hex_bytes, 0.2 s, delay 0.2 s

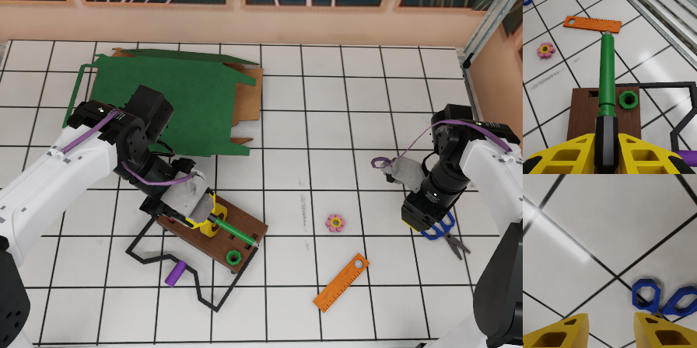R 333 776 300, -1 100 -9, 69 7 72, 28. L -60 693 265, 67 69 -27, -50 15 -86, 14. Camera 859, 4 90 44, 100 -5 0

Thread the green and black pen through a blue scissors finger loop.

7E38C081E7D1735888B3B8087417E47F77F1813FFF
